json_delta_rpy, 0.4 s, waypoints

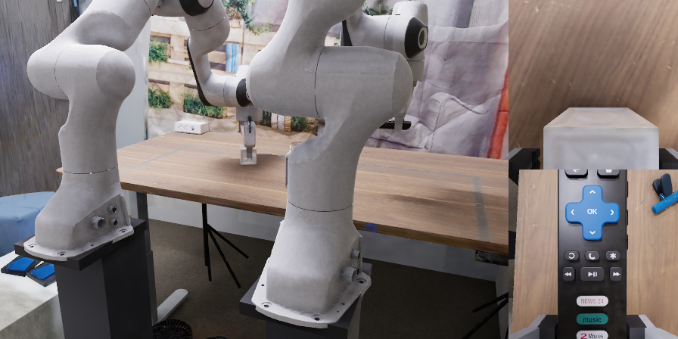R 473 -322 205, 1 0 -100, 100 4 1, 41. L 646 176 40, -3 0 -100, 90 44 -2, 69. Camera -679 -429 417, 88 39 -29, 40 -92 0

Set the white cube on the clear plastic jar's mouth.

{"right": {"position": {"x": -0.2, "y": -0.4, "z": 0.0}, "rotation": {"roll": 0.1, "pitch": 0.2, "yaw": 0.3}, "grip": 0.00}, "left": {"position": {"x": 3.6, "y": 0.2, "z": 0.4}, "rotation": {"roll": -0.1, "pitch": -1.6, "yaw": 0.1}, "grip": 1.00}}
